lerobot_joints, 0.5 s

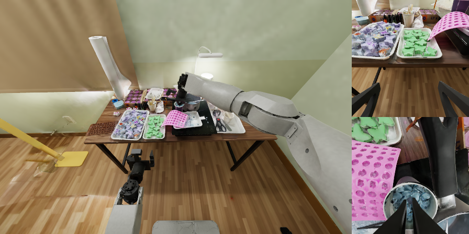R joints -80 -10 89 46 -17 -44 61, 794 40 145, 15 17 -97, 97 -23 11, 9. L joints -30 3 3 -127 4 26 -1, 455 248 74, 95 2 -32, 1 -100 0, 89. Torso joints -345. Camera 158 62 670, 69 0 -72, 0 -100 -1
{"right_j1.pos": -80.0, "right_j2.pos": -10.3, "right_j3.pos": 89.1, "right_j4.pos": 46.3, "right_j5.pos": -16.6, "right_j6.pos": -44.4, "right_j7.pos": 61.1, "right_grip.pos": 10, "left_j1.pos": -29.8, "left_j2.pos": 3.4, "left_j3.pos": 2.6, "left_j4.pos": -126.7, "left_j5.pos": 4.2, "left_j6.pos": 25.8, "left_j7.pos": -0.8, "left_grip.pos": 99, "t1.pos": -345.0}

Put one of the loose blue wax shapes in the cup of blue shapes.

{"right_j1.pos": -80.4, "right_j2.pos": -10.3, "right_j3.pos": 89.1, "right_j4.pos": 46.2, "right_j5.pos": -16.7, "right_j6.pos": -44.5, "right_j7.pos": 61.3, "right_grip.pos": 23, "left_j1.pos": -29.8, "left_j2.pos": 3.3, "left_j3.pos": 2.5, "left_j4.pos": -126.5, "left_j5.pos": 4.1, "left_j6.pos": 25.6, "left_j7.pos": -0.9, "left_grip.pos": 99, "t1.pos": -345.0}
